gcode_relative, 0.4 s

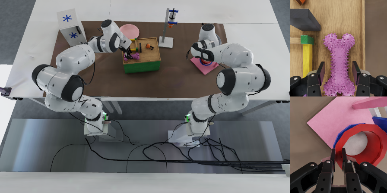R 449 -444 113, 4 -22 -98, -2 -98 22, 14. L 413 125 181, 4 -33 -94, -99 -13 0, 52. Camera -310 20 1193, 36 -1 -93, 1 -100 1

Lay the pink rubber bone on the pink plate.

T1 G91 G1 X-0.2 Y-0.1 Z-6.7 A0.0 B0.0 C0.0 S0.0
T2 G91 G1 X-0.1 Y-0.2 Z-0.4 A0.0 B0.0 C0.0 S52.3
